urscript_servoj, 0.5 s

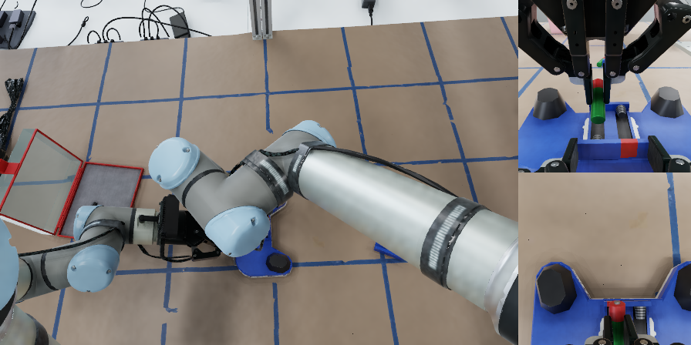R joints 129 -63 97 -111 -106 130, 402 26 81, 0 -34 -94, -100 0 0, 13. L joints -76 -117 -139 -50 23 128, 389 76 50, 0 -95 -31, -100 0 0, 62. Camera 171 -12 823, 42 4 -91, -3 -100 -6
servoj([2.2525, -1.1037, 1.6866, -1.9422, -1.8447, 2.2664]) # right
rq_move(217) # right
servoj([-1.3299, -2.0359, -2.4297, -0.8792, 0.4096, 2.2284]) # left
rq_move(75) # left

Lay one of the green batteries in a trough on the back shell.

servoj([2.2542, -1.0828, 1.6910, -1.9658, -1.8445, 2.2685]) # right
rq_move(255) # right
rq_move(190) # left
